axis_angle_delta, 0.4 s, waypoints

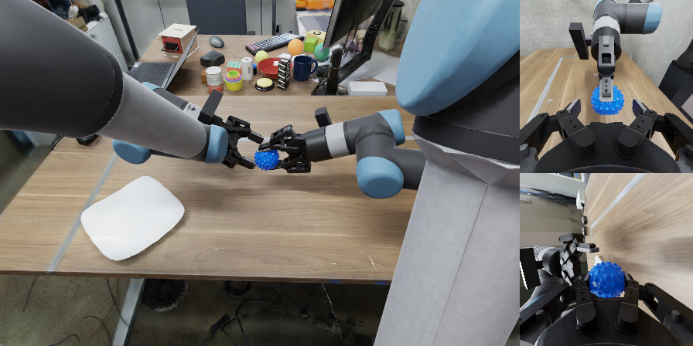R 549 18 126, 15 89 -44, -8 -43 -90, 47. L 554 48 138, -16 -89 -44, -98 18 0, 85. Camera 18 19 626, 69 3 -72, 2 -100 -2

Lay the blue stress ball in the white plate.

right position: 0.0 0.0 0.0; rotation: 0.21 0.97 0.11 0.1; gripper: 0.7
left position: -0.5 -2.0 -1.1; rotation: -0.17 -0.09 0.98 0.5; gripper: 7.8
